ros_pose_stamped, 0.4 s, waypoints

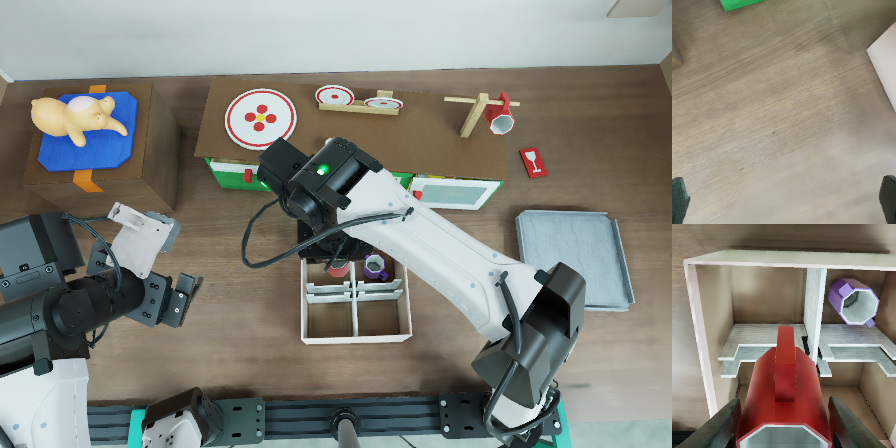R 249 19 180, -2 -4 -100, 2 -100 4, 38. L 213 263 229, 45 -19 -87, -39 -92 0, 92. Camera 68 28 791, 35 -1 -94, -3 -100 0
right_pose: {position: {x: 0.2487, y: 0.0188, z: 0.1805}, orientation: {x: 1.000, y: 0.008, z: -0.012, w: 0.018}}
right_gripper: {position: 0.0379}
left_pose: {position: {x: 0.2131, y: 0.2627, z: 0.2294}, orientation: {x: 0.948, y: -0.193, z: 0.248, w: 0.052}}
left_gripper: {position: 0.0920}

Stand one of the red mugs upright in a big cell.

right_pose: {position: {x: 0.2570, y: 0.0305, z: 0.1780}, orientation: {x: 1.000, y: 0.002, z: 0.004, w: -0.006}}
right_gripper: {position: 0.0322}
left_pose: {position: {x: 0.2132, y: 0.2626, z: 0.2293}, orientation: {x: 0.948, y: -0.192, z: 0.248, w: 0.052}}
left_gripper: {position: 0.0924}
